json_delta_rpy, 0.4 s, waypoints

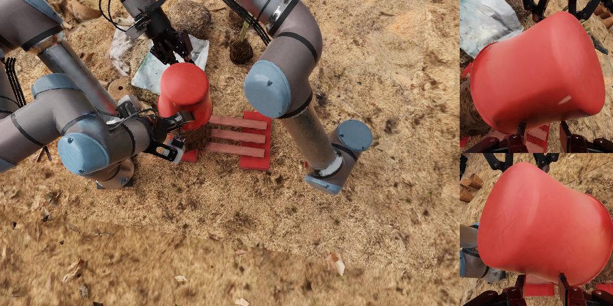R 211 85 332, -52 -45 -73, 16 79 -60, 42. L 41 93 333, 47 -50 -73, 8 -80 60, 43. Camera -243 -12 978, 27 -2 -96, -9 -100 -1

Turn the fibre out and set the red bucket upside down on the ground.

{"right": {"position": {"x": 21.7, "y": -71.5, "z": 0.7}, "rotation": {"roll": -0.1, "pitch": 0.4, "yaw": 0.1}, "grip": 0.47}, "left": {"position": {"x": 35.7, "y": -70.9, "z": 0.1}, "rotation": {"roll": -0.2, "pitch": -0.6, "yaw": 0.0}, "grip": 0.48}}
